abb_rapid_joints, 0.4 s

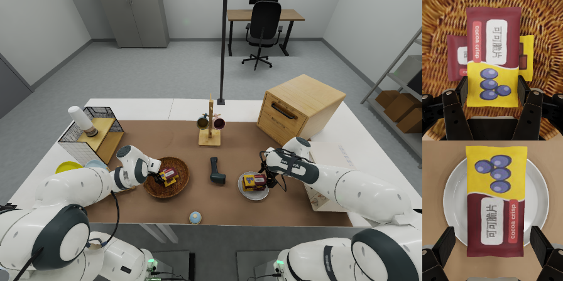R joints 7 -18 1 -153 26 133 -101, 384 -261 78, -3 32 -95, 100 7 -1, 87. L joints -22 -16 15 -159 -21 152 69, 417 329 45, 15 -23 -96, -84 -54 0, 66. Camera -81 17 964, 65 1 -76, 1 -100 -1
T_ROB_R: MoveAbsJ [7.4,-18.4,0.9,-152.6,25.9,132.7,-101.1], vmax, fine, tool0;
T_ROB_R: g_MoveTo 87.0;
T_ROB_L: MoveAbsJ [-22.2,-16.1,15.3,-158.6,-20.6,151.6,69.4], vmax, fine, tool0;
T_ROB_L: g_MoveTo 66.0;

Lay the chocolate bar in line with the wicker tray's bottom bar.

T_ROB_R: MoveAbsJ [7.5,-17.7,0.7,-152.2,27.0,132.7,-101.9], vmax, fine, tool0;
T_ROB_R: g_MoveTo 87.6;
T_ROB_L: MoveAbsJ [-23.3,-16.0,16.1,-159.4,-21.1,153.2,69.5], vmax, fine, tool0;
T_ROB_L: g_MoveTo 26.0;
